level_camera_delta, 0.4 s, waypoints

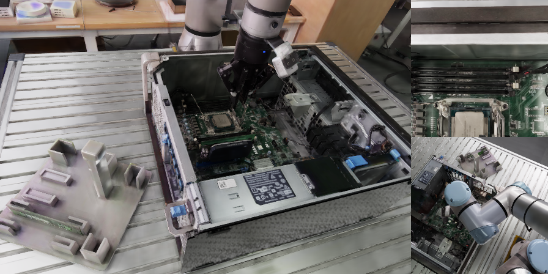R 132 386 493, 0 100 1, 95 0 30, 18. Camera 489, 10 73 68, 99 -13 0

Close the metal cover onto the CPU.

R480508493500500500501
